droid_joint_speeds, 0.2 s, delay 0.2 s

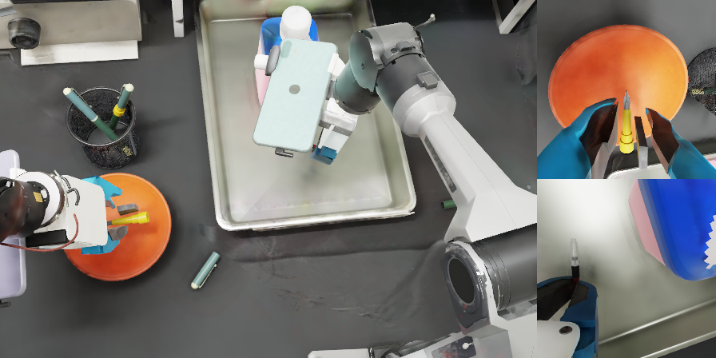R joints 11 96 -73 3 65 79, 335 -221 48, 14 3 -99, 89 -44 11, 3. L joints -22 76 -60 0 63 16, 258 86 74, 21 -19 -96, 98 0 21, 6. Camera 4 3 866, 34 -15 -93, -18 -98 9

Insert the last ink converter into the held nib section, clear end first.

[0.08, -0.39, 0.32, 0.28, -0.20, 0.25, 1.00, -0.01, -0.02, 0.01, -0.06, -0.13, 0.46, 1.00]
